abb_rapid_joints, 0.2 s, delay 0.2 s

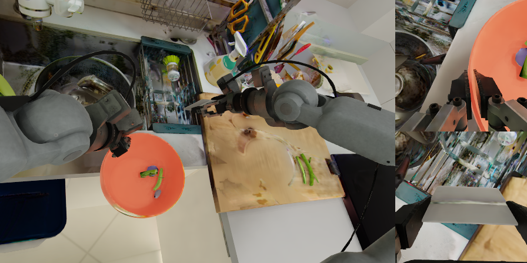R joints -95 -43 46 112 123 -28 7, 518 -239 305, 43 16 -89, 45 -89 5, 84. L joints 123 42 -81 -123 -98 26 -1, 414 0 295, 26 -56 -79, -90 -43 1, 6. Camera 153 199 918, 35 -51 -78, -20 -86 47
T_ROB_R: MoveAbsJ [-94.6,-43.3,46.3,112.0,123.3,-28.0,7.3], vmax, fine, tool0;
T_ROB_R: g_MoveTo 83.7;
T_ROB_L: MoveAbsJ [123.3,42.3,-80.9,-122.5,-98.4,25.5,-0.9], vmax, fine, tool0;
T_ROB_L: g_MoveTo 6.2;

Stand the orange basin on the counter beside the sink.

T_ROB_R: MoveAbsJ [-110.3,-49.7,55.6,111.9,140.0,-3.3,28.6], vmax, fine, tool0;
T_ROB_R: g_MoveTo 64.7;
T_ROB_L: MoveAbsJ [124.3,46.8,-78.5,-105.6,-91.3,22.3,15.3], vmax, fine, tool0;
T_ROB_L: g_MoveTo 0.0;
